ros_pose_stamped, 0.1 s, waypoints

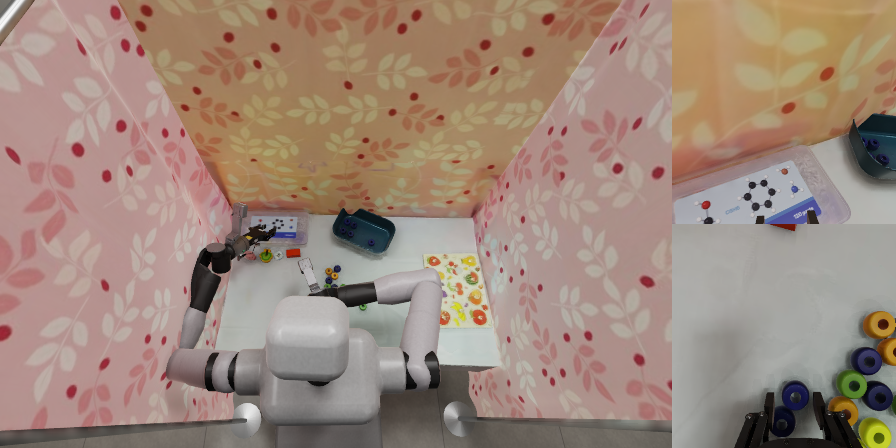R 308 44 30, 34 13 -93, 34 -94 -1, 36. L 532 217 149, 68 -47 -56, -43 -88 20, 41. Camera -90 -34 1338, 47 0 -88, -1 -100 0
right_pose: {position: {x: 0.3075, y: 0.0438, z: 0.0301}, orientation: {x: -0.968, y: -0.169, z: -0.182, w: 0.038}}
right_gripper: {position: 0.0363}
left_pose: {position: {x: 0.5323, y: 0.2170, z: 0.1489}, orientation: {x: 0.871, y: -0.156, z: 0.426, w: 0.192}}
left_gripper: {position: 0.0407}

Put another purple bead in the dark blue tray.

right_pose: {position: {x: 0.3166, y: 0.0440, z: 0.0185}, orientation: {x: -0.966, y: -0.175, z: -0.189, w: 0.035}}
right_gripper: {position: 0.0369}
left_pose: {position: {x: 0.5320, y: 0.2179, z: 0.1485}, orientation: {x: 0.870, y: -0.156, z: 0.427, w: 0.189}}
left_gripper: {position: 0.0422}
